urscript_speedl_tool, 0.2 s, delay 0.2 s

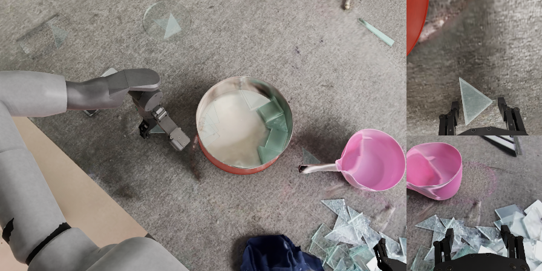R 451 933 14, 35 57 74, 90 0 -43, 72. L -137 1064 360, 1 100 0, -69 0 -72, 61. Camera 1080, 0 95 30, 100 0 0

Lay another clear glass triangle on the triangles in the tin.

speedl(in_tool([0.000, 0.000, 0.000, 0.00, 0.00, 0.00]), a=5) # right
rq_move(0) # right
speedl(in_tool([-0.001, -0.001, 0.010, 0.00, 0.00, 0.00]), a=5) # left
rq_move(39) # left
